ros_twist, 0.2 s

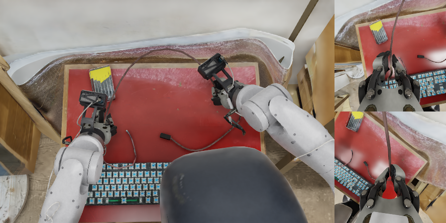R 494 -120 193, 54 33 -78, 52 -85 0, 5. L 462 197 147, 69 -21 -70, -28 -96 1, 4. Camera 79 66 1284, 32 -4 -95, -12 -99 0

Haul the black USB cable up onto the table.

right_twist: {linear: {x: 0.007, y: -0.014, z: -0.091}, angular: {x: -0.10, y: 0.14, z: -0.03}}
right_gripper: {position: 0.000}
left_twist: {linear: {x: -0.003, y: 0.031, z: -0.068}, angular: {x: 0.06, y: 0.18, z: 0.07}}
left_gripper: {position: 0.000}
